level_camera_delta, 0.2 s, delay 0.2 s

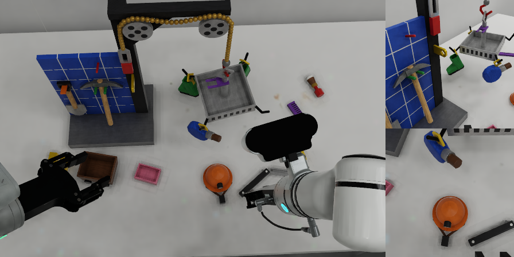R 117 728 192, -15 96 25, 95 7 30, 22. L -162 651 207, 59 59 56, 69 0 -72, 49. Camera 794, 0 92 40, 100 0 0

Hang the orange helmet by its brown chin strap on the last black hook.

R439519485485516488501 L501499500500500500499
